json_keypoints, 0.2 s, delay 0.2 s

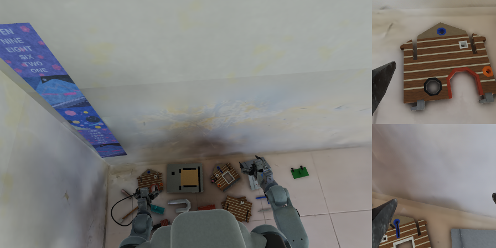R 422 -335 241, 79 21 -57, 27 -96 2, 101. L 341 261 96, 74 2 -67, 3 -100 0, 101. Camera 64 36 1572, 41 -3 -91, -8 -100 -1
{"right": {"points": [326.5, -360.3, 309.1, 405.2, -276.6, 239.2, 438.3, -393.4, 242.0]}, "left": {"points": [251.9, 258.0, 176.5, 342.9, 200.1, 96.1, 339.6, 321.4, 96.6]}}

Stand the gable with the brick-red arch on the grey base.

{"left": {"points": [232.9, 267.6, 144.0, 323.9, 214.1, 60.7, 314.3, 335.1, 60.9]}}
